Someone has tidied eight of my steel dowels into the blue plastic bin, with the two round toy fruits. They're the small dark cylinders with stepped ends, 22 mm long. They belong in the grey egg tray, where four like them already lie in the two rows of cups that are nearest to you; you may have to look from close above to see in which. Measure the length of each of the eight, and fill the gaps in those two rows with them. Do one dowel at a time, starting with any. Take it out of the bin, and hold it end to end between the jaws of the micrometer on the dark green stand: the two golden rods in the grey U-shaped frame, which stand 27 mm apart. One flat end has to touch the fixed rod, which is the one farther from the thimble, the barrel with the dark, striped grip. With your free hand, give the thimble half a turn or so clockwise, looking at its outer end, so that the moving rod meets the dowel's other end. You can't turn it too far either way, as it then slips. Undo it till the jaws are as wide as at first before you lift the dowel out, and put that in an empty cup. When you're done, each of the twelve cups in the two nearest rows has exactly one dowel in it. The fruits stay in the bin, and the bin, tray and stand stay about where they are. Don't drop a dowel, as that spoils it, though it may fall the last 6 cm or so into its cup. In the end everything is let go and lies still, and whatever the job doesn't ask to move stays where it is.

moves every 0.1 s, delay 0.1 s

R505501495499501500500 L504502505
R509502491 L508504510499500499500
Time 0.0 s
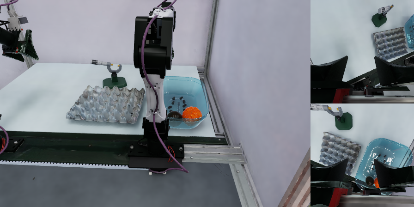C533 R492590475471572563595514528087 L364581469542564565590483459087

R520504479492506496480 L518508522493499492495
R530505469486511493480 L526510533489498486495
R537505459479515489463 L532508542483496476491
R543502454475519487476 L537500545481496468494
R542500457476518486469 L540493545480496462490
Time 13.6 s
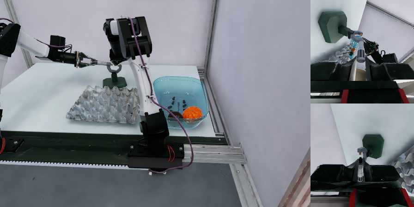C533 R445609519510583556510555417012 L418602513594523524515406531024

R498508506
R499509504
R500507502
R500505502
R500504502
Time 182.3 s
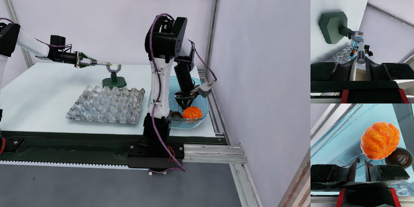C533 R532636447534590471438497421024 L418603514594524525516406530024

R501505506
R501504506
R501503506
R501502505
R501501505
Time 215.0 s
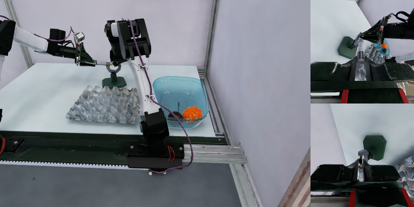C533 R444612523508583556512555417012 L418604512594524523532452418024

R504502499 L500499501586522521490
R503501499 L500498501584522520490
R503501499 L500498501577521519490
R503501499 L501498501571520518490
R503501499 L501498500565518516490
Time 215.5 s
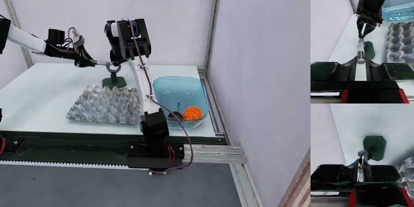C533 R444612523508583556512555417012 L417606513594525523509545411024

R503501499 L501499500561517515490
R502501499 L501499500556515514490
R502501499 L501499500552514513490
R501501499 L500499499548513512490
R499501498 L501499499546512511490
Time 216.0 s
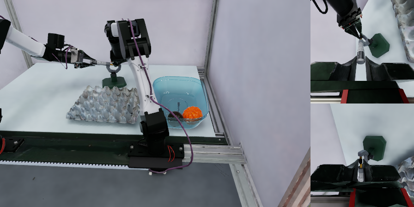C533 R444612523508583556512555417012 L417606514594526522485589457024

R498501498 L501499499543511510490
R497501497 L501500499540511510490
R497501497 L501500499529509507490
R497501497 L501500499519507504490
R498501498 L500500499510505501490
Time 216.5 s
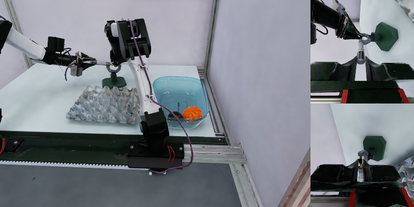C533 R444612523508583556512555417012 L417606515593528523472596497024

R499501498 L500500499506504500490
R499501498 L500501499504503499490
R499501498 L500501499503503499490
L500501499502503499490
hold
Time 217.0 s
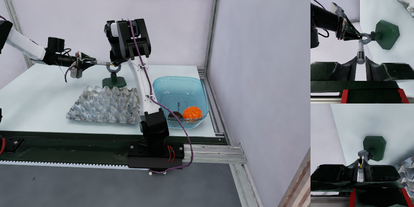C533 R444612523509582556512555417012 L417606515593527523471596502024

hold
hold
hold
hold
hold
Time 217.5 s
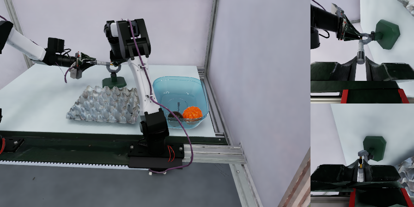C533 R444612523509582556512555417012 L417606515594527523472596504024

R499500499499499501490 L501500498485497496490
R498500498 L501500498471493493490
R498500499 L501500498449488487490
R497500499 L500500498432483484490
R498500499 L500500498419480482490
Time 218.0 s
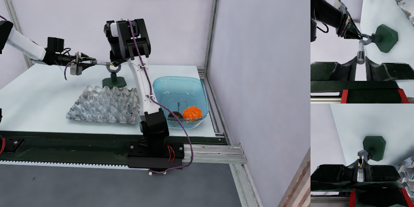C533 R444612522510583555512553416012 L417606515595524521482595474024

R497498501 L500500497413478481490
R497497503502498502490 L500500496410477481490
R496497504502498502490 L500500496409477480490
R496497504502498502490 L500499496408477480490
R495497503502498502490 L500499494407477480490
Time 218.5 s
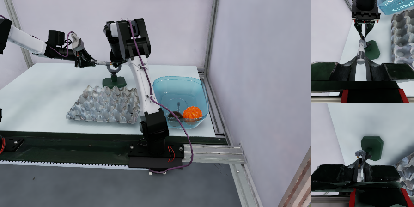C533 R445613521510584554512552416012 L417606514595522521513534407024

R495497503502498502490 L501498493406477480490
R495497503502498502490 L501498493405477479490
R496498501 L501498492404477479490
R498499500 L501498492403477478490
L501498493402477478490
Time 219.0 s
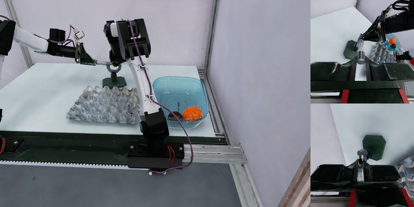C533 R443612522508583556513555417012 L418604514595521524532440427024

R500501498 L501498493401477477490
R500501498 L501498493409480479490
L501499493417482481490
R501498499 L501499493440488486490
R501496499 L500499493462493491490
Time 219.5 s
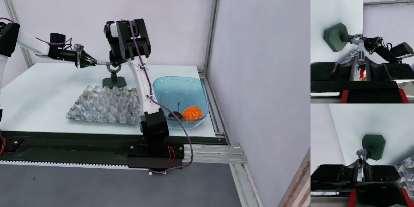C533 R443613522508583555513554417012 L418603515593523527521403511024

R503491496 L500499493478497495530
R505487493501501500490 L500499493486499497530
R512477481 L500500493490500498528
R518465470501500499490 L500503497492498500500
R525461448498498496490 L499505499494498501500
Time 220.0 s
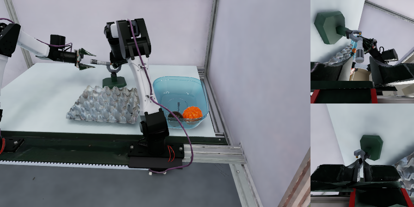C533 R445612518508584553514552416012 L418602513595522523515405527052

R529464432494496492490 L499504501497498502500
R531483416487493487490 L499503501498498502500
R531501409483492482490 L499503501499498502500
R531515406480491479490 L499502502
R529521403478490477490 L500501502
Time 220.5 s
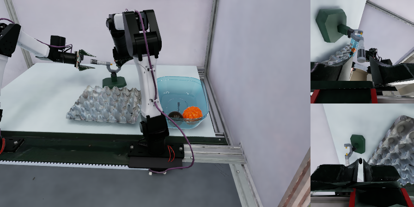C533 R454604490513588546525542413012 L418603513594523523515406531052

R530518404478490476490 L498499501
R533515405479490476490 L496497500
R536515405480491476490 L492496499
R537515405481491477490 L488494498
R536515415486494481490 L482490497
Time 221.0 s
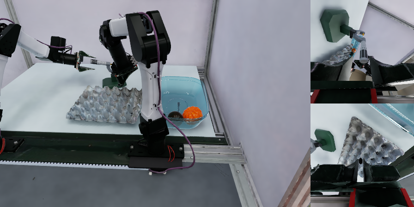C533 R461611456526592528545513412012 L418605513594525524517407534052

R534514425490497484490 L478485495504501500500
R529514444494501488490 L467479493505501499500
R524514460497503491490 L459477490505501499500
R519512476499504492490 L462478489512504500500
R516511485499504493490 L470479489520507502500
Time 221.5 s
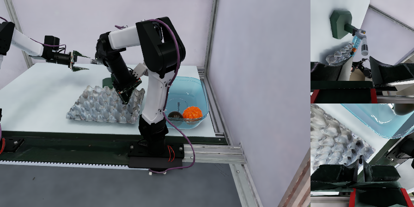C533 R468618434533592521550501414012 L407602512593527527517408534052

R511506492501503494490 L480481490532512505500
R510504495501502495490 L485484489541515508500
R509501497501502495490 L486483491549516510500
R509499498501502495490 L485478495555516510500
R509498499501502495490 L484473498558517510500
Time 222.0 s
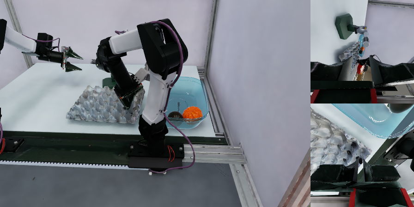C533 R469620432534592520549501413012 L402603508593527524529404496052

R509498499501501495490 L484472499560517510500
R509498498501501495490 L485473499559517511500
R508498498500501495490 L485476499558517511500
R508499497500501496490 L486477499554516510500
R506499497499501496490 L487479499549515509500
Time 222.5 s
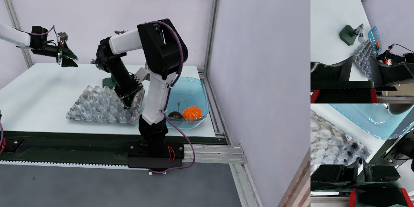C533 R470620433536591521548501412012 L397599506593526524535430438052

R504500497 L488480500541512506500
R502500498 L490482499533511505500
L491484498525508503500
L492486497518507501500
L492486497513505500500
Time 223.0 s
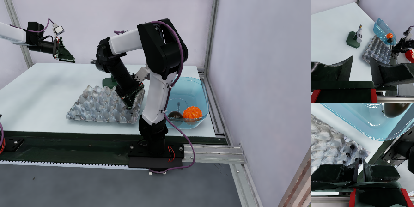C533 R471620432539590521548499412012 L395597506594526524533459415052

L493487497510505499500
L494487496507504498500
L496487496506504498500
L497487497505503498500
L497486497505503498500
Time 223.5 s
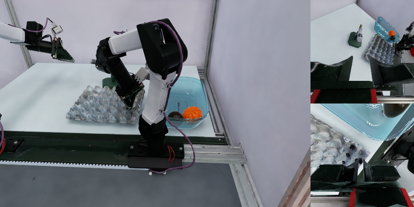C533 R471620432539590520548499412012 L394597506594526523532464412052

L497486497505503497500
L497487498504502498500
L498490499503502498500
L500495500
L501498501
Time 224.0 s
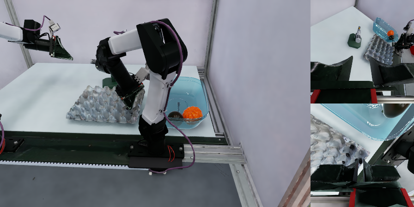C533 R471620432539590520548499412012 L393594505595523522529466410052

L501499502
L500500502
L500500502
L500501502
L500502502
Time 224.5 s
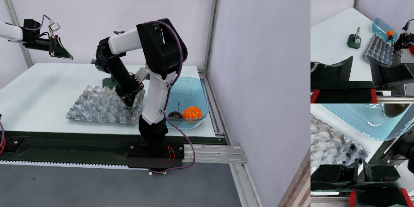C533 R471620432539590520548499412012 L393593505595523521528467410052

L500502501
L500503501
L500504501
L500504501
R499506500 L500504501
R500513500 L500504501
R500520499 L500504501
R502527498 L500504501
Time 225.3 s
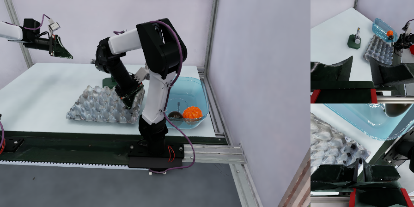C533 R470621433538590521548500412012 L393592505595523521528467410052

R502525497 L500503501
R501521498 L500503501
R500513499500499501514 L500503501
R501510498500500501507 L500502500
R502507497499500500506
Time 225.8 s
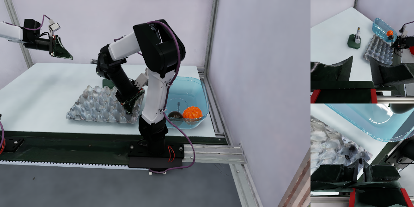C533 R470627433538590521548501412021 L393593505595523521528466410052

R503507495
R504506495
R504506495
R504505495
R501496496
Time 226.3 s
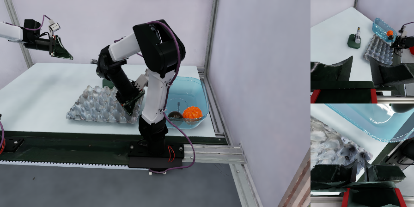C533 R471628432539590521548500412019 L393593505595523521528466410052

R498487497
R490468497
R482451497
R462447498500492501513
R450454495499485499513
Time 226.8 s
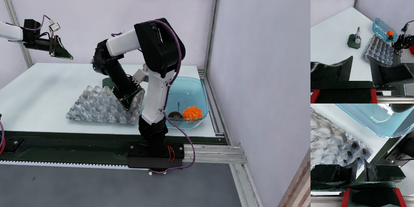C533 R464617434535590525551504414022 L393593505595523521528466410052

R442465493497476496529
R438469495497471496521
R444472498498471497528
R452474499499471497515
R465479499499478497514
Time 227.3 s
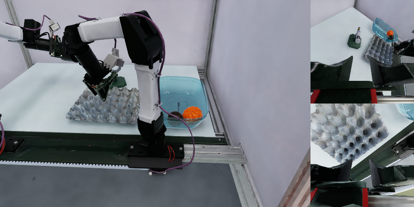C533 R438606433525591534576503436064 L393593505595523521528466410052

R473482500499483496505
R484486500500489496500
R490489500500493496500
R496491498500496497500
R498491499501498498500
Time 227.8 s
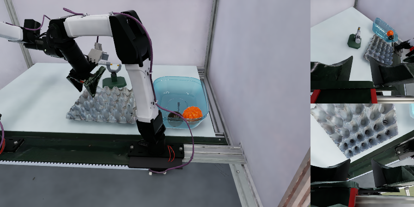C533 R430603433522591536585501447068 L393593505595523522528466410052

R499492500
R500493500
R500493500
R500494500
R500494500
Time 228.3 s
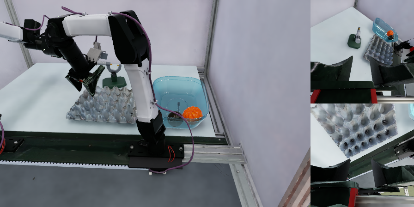C533 R430602433522591536585500447068 L393593505595523521528466410052

R500495501
R500497501
R501499502
hold
hold
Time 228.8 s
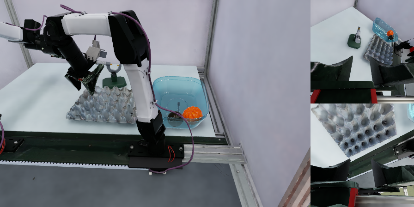C533 R429601433523590537585500448068 L393594505595523521528466410052

hold
hold
hold
hold
hold
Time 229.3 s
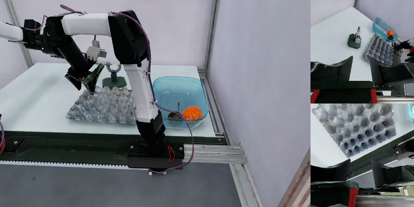C533 R429601433523590537585500448068 L393594505595523521528466410052

hold
hold
hold
hold
hold
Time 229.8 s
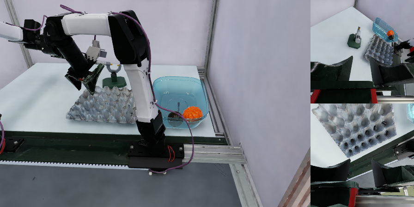C533 R429601433523590537585500448068 L393594505595523521528466410052

hold
hold
hold
hold
hold
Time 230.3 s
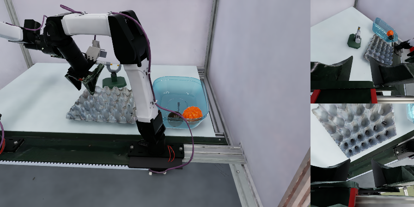C533 R429601433523590537585500448068 L393594505595523521528466410052

done
